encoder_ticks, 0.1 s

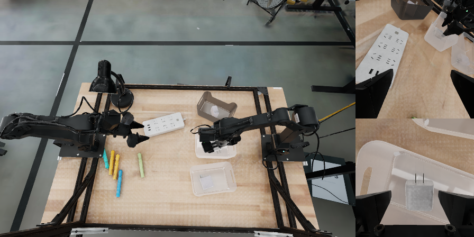R joints 0 100 63 -57 1 71, 4 -181 46, 2 -9 -100, -32 94 -9, 73. L joints 8 45 23 -13 -1 -32, 34 180 142, 12 -81 -57, -81 -41 42, 80. Camera -262 26 923, 43 0 -90, 2 -100 1
2043,3185,2764,1395,2056,2852,73,2137,2555,2311,1905,2036,1687,80

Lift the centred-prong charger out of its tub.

2044,3200,2745,1425,2057,2854,72,2159,2610,2367,1862,2055,1625,80
